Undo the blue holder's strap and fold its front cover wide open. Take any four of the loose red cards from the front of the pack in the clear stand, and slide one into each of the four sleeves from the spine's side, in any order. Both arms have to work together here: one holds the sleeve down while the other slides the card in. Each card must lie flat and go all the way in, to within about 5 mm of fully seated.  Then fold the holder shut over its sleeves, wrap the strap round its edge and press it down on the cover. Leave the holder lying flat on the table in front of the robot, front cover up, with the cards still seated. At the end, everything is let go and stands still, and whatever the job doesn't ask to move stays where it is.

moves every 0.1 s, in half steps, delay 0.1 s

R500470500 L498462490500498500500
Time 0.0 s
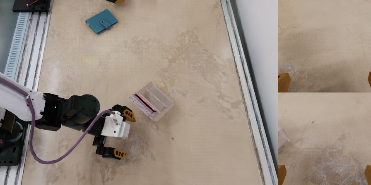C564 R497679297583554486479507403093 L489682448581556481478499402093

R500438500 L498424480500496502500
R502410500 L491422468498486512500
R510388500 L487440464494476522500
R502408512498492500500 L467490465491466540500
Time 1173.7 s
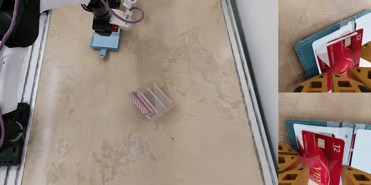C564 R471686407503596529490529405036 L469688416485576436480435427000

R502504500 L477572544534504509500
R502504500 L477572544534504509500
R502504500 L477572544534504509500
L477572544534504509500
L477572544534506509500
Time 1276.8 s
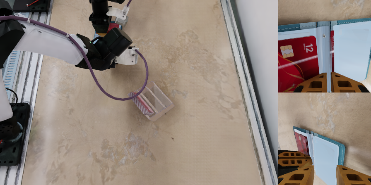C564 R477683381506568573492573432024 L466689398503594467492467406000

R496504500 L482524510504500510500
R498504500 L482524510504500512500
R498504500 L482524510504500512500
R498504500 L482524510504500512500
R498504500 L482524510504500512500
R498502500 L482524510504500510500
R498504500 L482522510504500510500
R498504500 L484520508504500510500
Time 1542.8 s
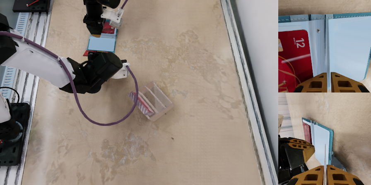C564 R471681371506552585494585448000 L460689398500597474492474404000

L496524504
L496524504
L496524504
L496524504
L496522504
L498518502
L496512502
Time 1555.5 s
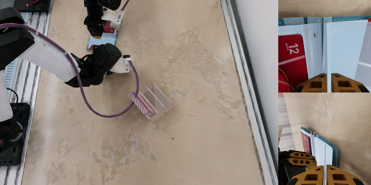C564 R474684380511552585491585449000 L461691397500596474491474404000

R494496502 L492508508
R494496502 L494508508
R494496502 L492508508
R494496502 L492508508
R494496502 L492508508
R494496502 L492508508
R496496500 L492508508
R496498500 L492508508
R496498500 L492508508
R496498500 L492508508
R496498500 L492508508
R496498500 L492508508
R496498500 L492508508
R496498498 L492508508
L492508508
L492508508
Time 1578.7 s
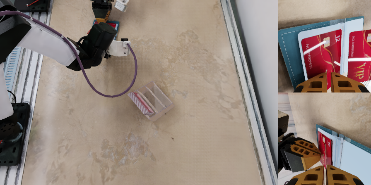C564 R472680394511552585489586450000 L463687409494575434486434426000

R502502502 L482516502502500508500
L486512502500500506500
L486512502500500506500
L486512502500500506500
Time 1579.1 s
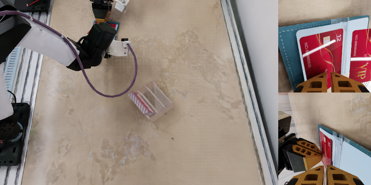C564 R472680394511551585489586450000 L463687409493575434487434426000

L486512502500500506500
L486512508500502508500
L486512514500502508500
L488512518500502508500
L488512520502502510500
L488512526504502510500
L489512530506500508500
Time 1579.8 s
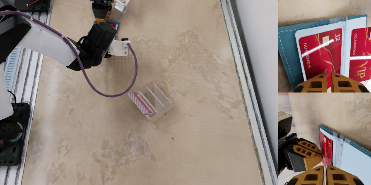C564 R473680394511551585489586450000 L463687409492573432486431429000

L489512528508500508500
L492512524508500506500
L492512518508500506500
L492512518508500504500
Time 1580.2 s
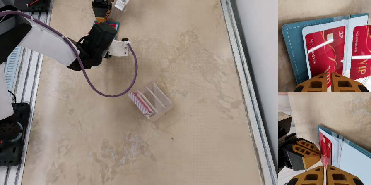C564 R473680394511552585489586450000 L463687411492572431486431429000

L492512518508500504500
L492512518508500504500
L492512518508500506500
L492512518508500506500
L492512518508500506500
L492512518508500506500
L492512518508500506500
L494512516508500506500
L492512514508500506500
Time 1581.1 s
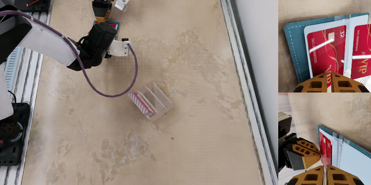C564 R473680394511552585489586450000 L463687411492572431486431429000

L494512514508500506500
L494512518508500506500
L494512520508500506500
L494512524508500506500
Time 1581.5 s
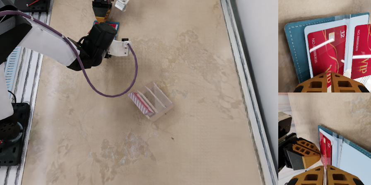C564 R473680394511552585489586450000 L463687411491572431486431429000

L494514524508500506500
L494512520508500506500
L494512518508500506500
L494512514508500504500
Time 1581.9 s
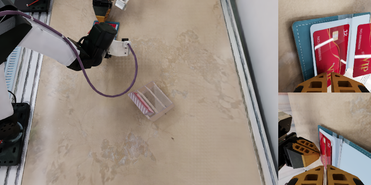C564 R473680394511552585489586450000 L463688413491572431487431429000

L494512514508500504500
L494512512508500504500
L494512512508500504500
L494512514508500504500
L494512514508500504500
L494512512508500504500
L494512512508498504500
L494512514508498504500
L494512514508498504500
L494512512508500504500
L494512512508500504500
L494512514508498504500
L494512514508498504500
L494512512508500504500
L494512512508500504500
L494512512508500504500
L494512512508498504500
L494512514508498504500
L494510512508500504500
L494510512508500504500
R500506500504500500500 L494510512508498504500
R500510498510498500500 L494510512508500504500
R498510498510498500500 L494510512508500504500
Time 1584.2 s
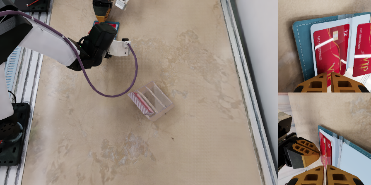C564 R473680394512551585489586450000 L463688413491572431487431429000

R494512494512498500500 L494510512508498504500
R490510492516498500500 L494510512508498504500
R486512492512496502500 L494510512508500504500
R484508492510494504500 L494510512508500504500
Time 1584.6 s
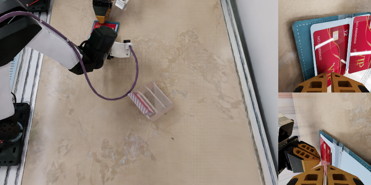C564 R475681395514546587490589455000 L463688413491572431487431429000

R484502494504494504500 L494510512508500504500
R484502494502496502500 L494510512508500504500
R484504492 L494510512508500504500
R484504492 L494510510508498504500
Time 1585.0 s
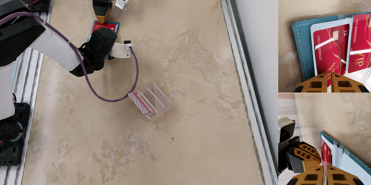C564 R475681395515544588491590456000 L463688413491572431487431429000

R484504492 L494510510508498504500
R484504492 L494510510506498504500
R484504492 L494510510506498504500
R484504492 L494510510506498504500
R484504492 L494510510506498504500
R484502494 L494510510506500504500
R488500496 L494510510506500504500
R490500496 L494508510506500504500
R492500496 L494508510506498504500
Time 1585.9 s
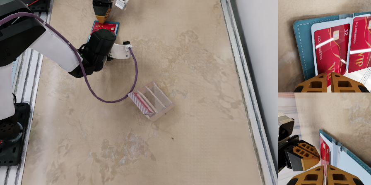C564 R474682394514544589491590457000 L463688413491572431487431429000

R492500496 L496508508506498504500
R492500496 L496508508506498502500
R492500496 L496508508506498502500
R494500498 L496508508506498502500
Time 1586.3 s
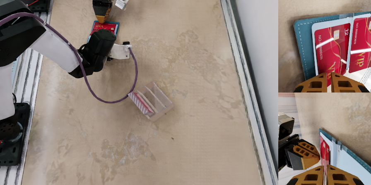C564 R474682394513544589491590457000 L463688413491572432487431429000

R494500498 L496508508506498502500
R496500498 L496508508506498502500
R496500498 L496508508506498502500
R496500498 L496508508506498502500
R496500498 L496508508506498502500
R496500498 L496508508506498502500
R496500498 L496508508506498502500
R496500498 L496508508506498502500
R496500498 L496508508506498502500
L496508508506498502500
L496508508506498502500
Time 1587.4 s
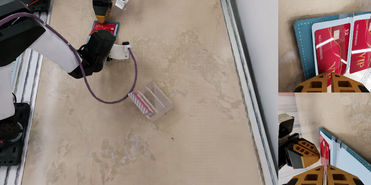C564 R473682394513544589491590457000 L463688413491572432487431429000

L496508508506498502500
L496508508506498502500
R500504500 L496508508506498502500
R500506500 L496508508506498502500
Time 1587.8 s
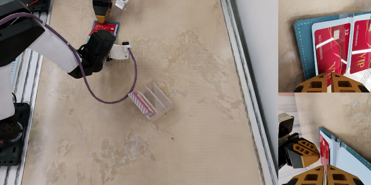C564 R473682394513544589491590457000 L463688413491572432487431429000

R500508500498500502500 L496508508506498502500
R498512500 L496508508506498502500
R498512500 L496508508506498502500
R498514500 L496508508506498502500
R498514500 L496508508506498502500
R498514500 L496508508506498502500
R498514500 L496508508506498502500
R498514500 L496508508506498502500
R498514500 L496508508506498502500
R498512500 L496508508506498502500
R500512498 L496508508506498502500
R500512498 L496508508506498502500
R500512498 L496508508506498502500
R498512500 L496508508506498502500
R498512500 L496508508506498502500
R498512500 L496508508506498502500
R500512498 L496508508506498502500
R500512498 L496508508506498502500
R500512498 L496508508506498502500
R498512500 L496508508506498502500
R500512500 L496508508506498502500
R500512498 L496508508506498502500
R500512498 L496508508506500502500
R498512498 L496508508506500502500
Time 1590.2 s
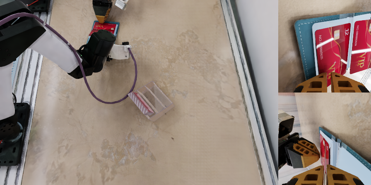C564 R473682394512543589491590457000 L463688413491572432487431429000

R498512498 L496508508506498502500
R498510498 L496508508506498502500
R498512498 L496508508506500502500
R498510498 L496508508506500502500
R498512498 L496508508506498502500
R500512496 L496508508506498502500
R500512494 L496508508506500502500
R500514494 L496508508506500502500
R500514492 L496508508506498502500
R500514492 L496508508506498502500
R500514492 L496508508506498502500
R500514492 L496508508506498502500
R500514492 L496508508506498502500
R500514492 L496508508506500502500
R500514492496502504500 L496508508506498502500
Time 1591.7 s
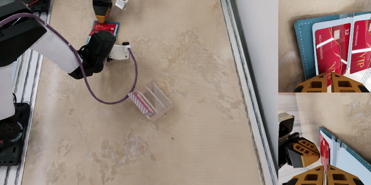C564 R473682394512543590491590458000 L463688413491572432487431429000

R500512492496504504500 L496508508506498502500
R500512494494504504500 L496508508506500502500
R500512494494504504500 L496508508506498502500
R500512494494504504500 L496508508506498502500
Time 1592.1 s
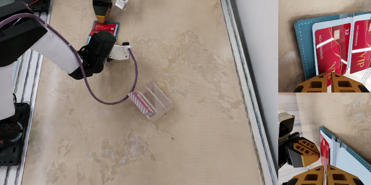C564 R473682394512543590491590458000 L463688413491572432487431429000

R500512494494504504500 L496508508506498502500
R500512494494504504500 L496508508506498502500
R500512494494504504500 L496508508506500502500
R500512494494504504500 L496508508506498502500
R498512494494502504500 L496508508506498502500
R498510494 L496508508506498502500
R500510496 L496508508506500502500
R500510496 L496508508506500502500
R500508496 L496508508506500502500
R500510496 L496508508506498502500
R500508496496502500500 L496508508506498502500
R500508494496500498500 L496508508506498502500
R502508494496500496500 L496508508506498502500
R502506494496500494500 L496508508506500502500
R502506494496500494500 L496508508506500502500
R502506494 L496508508506498502500
R502506494 L496508508506498502500
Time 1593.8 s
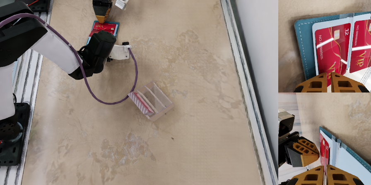C564 R473682394512543590493590458000 L463688413491572432487431429000

R502508494 L496508508506498502500
R502508494 L496508508506498502500
R502506494 L496508508506500502500
R502506494 L496508508506498502500
R502506494 L496508508506498502500
R504506494 L496508508506498502500
R504504492498502496500 L496508508506498502500
R506504492 L496508508506498502500
R508502490500504496500 L496508508506498502500
R508502492 L496508508506498502500
R506504492 L496508508506498502500
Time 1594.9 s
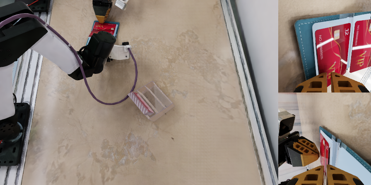C564 R473682393512542590494591458000 L463688413491572432487431429000

R508504494 L496508508506498502500
R506504492 L496508508506500502500
R506506494 L496508508506498502500
R506506494 L496508508506498502500
R506504494 L496508508506498502500
R506506494 L496508508506500502500
R508506492 L496508508506498502500
R508506492498504502500 L496508508506498502500
R508506492 L496508508506498502500
R508506490498506502500 L496508508506498502500
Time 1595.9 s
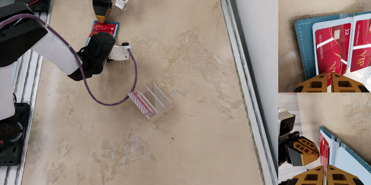C564 R473682393512542590494591459000 L463688413491572432487431429000

R508504492498506502500 L496508508506498502500
R508502494 L496508508506498502500
R508502494 L496508508506498502500
R508502494 L496508508506498502500
R508502494 L496508508506498502500
R508502496 L496508508506498502500
R508502496 L496508508506500502500
R508502496 L496508508506500502500
R508500498 L496508508506498502500
R508498502500504500500 L496508508506498502500
R508494506 L496508508506498502500
R508494510502504498500 L496508508506498502500
R508492512 L496508508506498502500
R508490516502502496500 L496508508506498502500
R510490514 L496508508506498502500
R510490514 L496508508506498502500
R510490514 L496508508506498502500
R510490514 L496508508506498502500
R510490514 L496508508506498502500
R510490514 L496508508506498502500
R508490514 L496508508506498502500
R510490514 L496508508506498502500
R510490514 L496508508506498502500
R512490512 L496508508506498502500
R512488516504504496500 L496508508506498502500
R514486518504504494500 L496508508506498502500
R516484520504504492500 L496508508506498502500
R516482524504504492500 L496508508506498502500
R516482524504504492500 L496508508506500502500
R516482522504504492500 L496508506506500502500
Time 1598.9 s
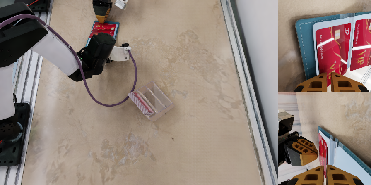C564 R473682393512542590493591458000 L463688413491572432487431429000

R516482522506502492500 L496508506506500502500
R516482522506502492500 L496508506506500502500
R516482522506502492500 L496508506506500502500
R516482520506502492500 L496508506
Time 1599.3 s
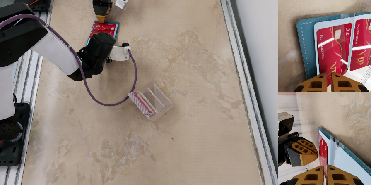C564 R473683393513542590493591458000 L463688413491573432487431429000

R516482520504502492500 L496508504
R516482520504502492500 L496508504
R514482524506502492500 L496508504
R514480526506502492500 L496508504
R513478528506502490500 L496508504
R513478530506500490500 L496508504
R513478532506500490500 L496508504
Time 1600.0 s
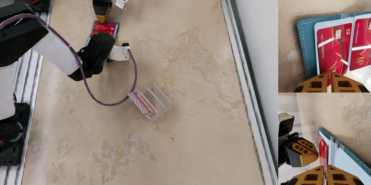C564 R474683393513542590493591458000 L463688414491573432487431428000

R511476534508500490500 L496508504
R509476530508498490500 L496508504
R509476530508498490500 L496508504
R509474530508498490500 L496508502
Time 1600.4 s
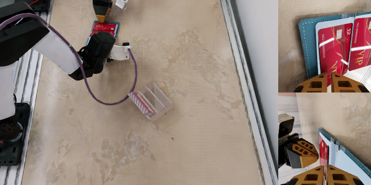C564 R474683394514542590493591458000 L463688414491573432488432428000

R509474528508498490500 L496508502
R509474528508498490500 L494508502
R509474528508498490500 L494508502
R509474528508498490500 L496508502
R507474528508498490500 L494508502
R507474532508498490500 L494508502
R507474532508498490500 L496508500
R505472532508498490500 L496508500
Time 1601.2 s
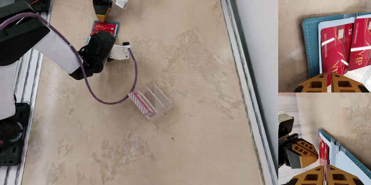C564 R474683395514542590493591458000 L463688414491573432488432428000

R505472532508498490500 L496508500
R503470532508498490500 L496508498
R503470534510496490500 L496508498
R503470534510496490500 L496508498
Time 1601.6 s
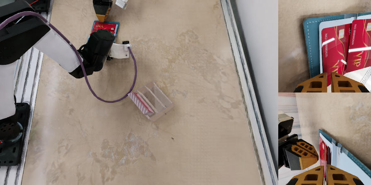C564 R474683396514543589493590458000 L463688415491573432489432428000

R503470534510494490500 L496506498
R503470530510494490500 L496508500
R504470526510494490500 L496508500
R502468524510496490500 L496508498
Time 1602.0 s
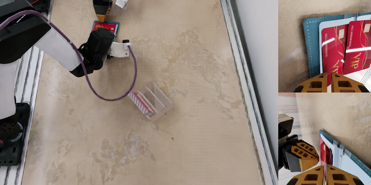C564 R474683397514543589493591458000 L463688415491573432489432428000

R502468524510494490500 L496508498
R502470524510494490500 L496508498
R502470524510494490500 L496508498
R502470524510494490500 L496508500
R502470524510494490500 L496508498
R502468524510494490500 L496508498
R506462522512496488500 L496508498
R508456520512496488500 L496508498
R506452518514496488500 L496508498
R506448518514494488500 L496508500
R506450518514494488516 L496508500
R506450518514494488516 L496508498
R506450518514494488512 L496508498
R506450518514494488500 L496508498
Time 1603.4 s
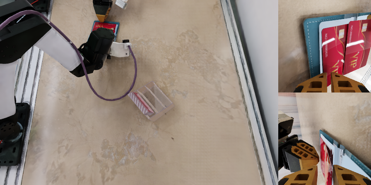C564 R474683397514543589493591458016 L463688415491573432489432428000

R506450518514494488500 L496508498
R506450516514496488500 L496508498
R504458504510496488500 L496506498
R500466490508498490500 L496508500
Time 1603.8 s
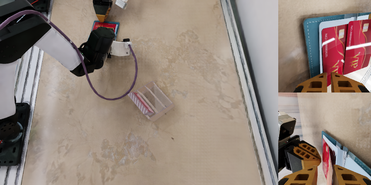C564 R475682398515542590494591459016 L463688415491573432489432428000

R500472478506498492500 L496508498
R499476470504498492500 L496508498
R497478472504498494500 L496508498
R495484472504496494500 L496506498
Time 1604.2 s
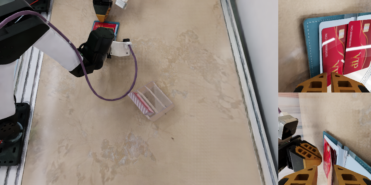C564 R475681397516541590495591459016 L463688415491573432489432428000

R490486474504496496500 L496508498
R489486472504496496500 L496508498
R488484476504496496500 L496508498
R490478478506494494500 L496508500
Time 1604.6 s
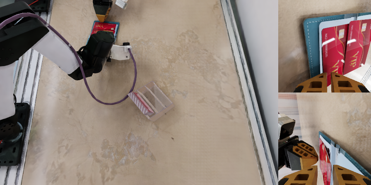C564 R475683394517542589494591458016 L463688415491573432489432428000

R492476478506494494500 L496508500
R492478474506494494500 L496508498
R490478480506494494500 L496508498
R488480484504494496500 L496508498
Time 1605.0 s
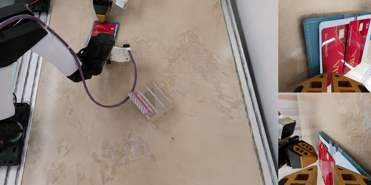C564 R475682391517542589494591458016 L463688415491573432489432428000

R488482490504494496500 L496508500
R488482490504494496500 L496508500
R488484490504494498500 L496508498
R488484490504494498500 L496508498
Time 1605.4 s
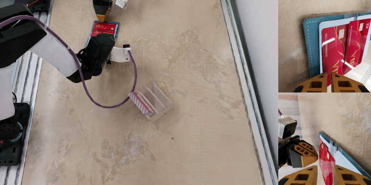C564 R475682391517542589496591458016 L463688415491573432489432428000

R488484490504494498500 L496508498
R488486490504494498500 L496508498
R488486490504494498500 L496508500
R488484490504494498500 L496508498
R488486490504494498500 L496508498
R488486490504496498500 L496508498
R488486490504496498500 L496508500
R488486490504496498500 L496508500
R490486490504496498500 L496508498
R490484490504496498500 L496508498
R492484492504496498500 L496508498
R494486494504496498500 L496508498
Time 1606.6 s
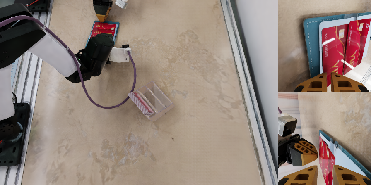C564 R475681391517542589496591459016 L463688415491573432489432428000

R494488494 L496508500
R494490492 L496508498
R494490492 L496508498
R494490492 L496508498
R494490494 L496508498
R494490494 L496508500
R494490494 L496508498
R488486492488498502500 L496508498
R484480490472502507500 L496508498
R480478488460504511506 L496508498
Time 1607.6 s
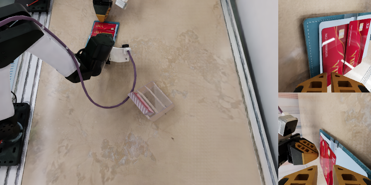C564 R474680390516543589495590457016 L463688415491573432489432428000

R482484490452506513506 L496508498
R476508488446506517505 L496508498
R472528479438506519500 L496508500
R468542477434506519500 L496508498
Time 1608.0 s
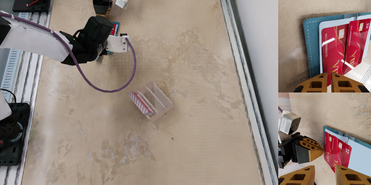C564 R473674391515558580492581442023 L463688415491573432489432428000

R468542475432504517500 L496508498
R470538477434506517505 L496508498
R472540473434508519505 L496508500
R474556474436508519500 L496508500
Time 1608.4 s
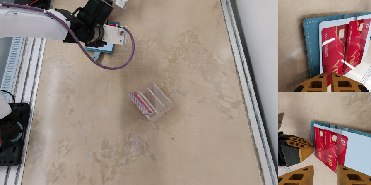C564 R470674393512577563488564424026 L463688415491573432489432428000

R475564472440508519500 L496508498
R479560468452508515500 L496508498
R483550470460508513500 L496508498
R488542476466508511500 L496508500
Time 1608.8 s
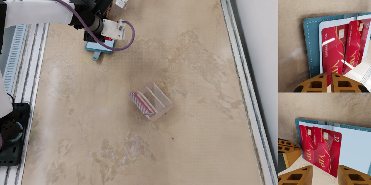C564 R468678394509588546486547413027 L463688415491573432489432428000

R492538486468506509500 L496508498
R490538490470506509500 L496508498
R488536484474506508500 L496508500
R488532478478506508500 L496508498
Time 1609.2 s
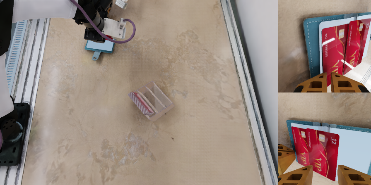C564 R468680395508592539485539409027 L463688415491573432489432428000

R490524478484506506500 L496508498
R492520482488504506500 L496508500
R492520484490504506500 L496508500
R492520484490504506500 L496508498
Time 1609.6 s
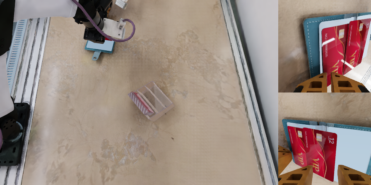C564 R467681395507593536485537408028 L463688415491573432489432428000

R492520484488504506500 L496508498
R492520484488504506500 L496508498
R492520484488504506500 L496508500
R492520484490504506500 L496508500
R492520484490504506500 L496508498
R494518486490504506500 L496508498
R492520484490504506500 L496508500
R492518484490504506500 L496508498
R494518486490504506500 L496508498
R494518486490504506500 L496508498
R494518486490504506500 L496508498
R494518486490504504500 L496508498
R494518486490504504500 L496508498
R494518486490504504500 L496508498
R494518486490504504500 L496508498
R494518486490504506500 L496508500
R494516488492504504500 L496508500
R494516490492504504500 L496508498
R496514492494502504500 L496508498
